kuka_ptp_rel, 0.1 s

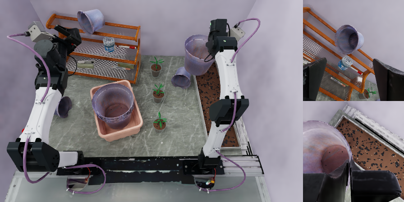R joints 2 114 132 -65 36 42, 480 -372 302, 56 -57 -60, -77 -62 -14, 3. L joints 0 75 75 5 -8 -35, 442 308 424, 99 13 9, 5 -80 60, 88. Camera -179 -3 950, 51 -4 -86, -1 -100 4

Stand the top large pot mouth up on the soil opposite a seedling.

R: PTP_REL {A1 -0.72, A2 0.86, A3 0.18, A4 0.41, A5 0.18, A6 0.39}
R: GRIP(0.0)
